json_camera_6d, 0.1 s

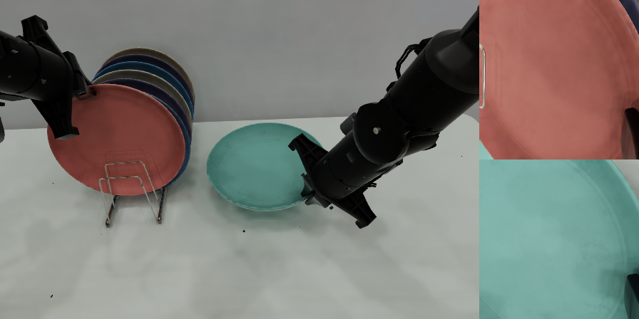R 106 54 530, -21 40 89, 62 76 -19, 4. L -214 -95 483, 13 0 99, -30 -95 4, 4. Camera 422, -4 -80 -60
{"right": {"position": [0.106, 0.054, 0.530], "rotation": [0.751, -0.517, 0.410, 0.625, 0.757, -0.190], "gripper": 0.004}, "left": {"position": [-0.214, -0.095, 0.483], "rotation": [-0.946, 0.300, 0.120, -0.297, -0.954, 0.042], "gripper": 0.004}}

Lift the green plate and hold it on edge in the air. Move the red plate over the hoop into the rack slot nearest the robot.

{"right": {"position": [0.117, 0.019, 0.534], "rotation": [0.638, -0.676, 0.369, 0.733, 0.680, -0.021], "gripper": 0.000}, "left": {"position": [-0.212, -0.113, 0.457], "rotation": [-0.949, 0.287, 0.131, -0.292, -0.956, -0.019], "gripper": 0.000}}
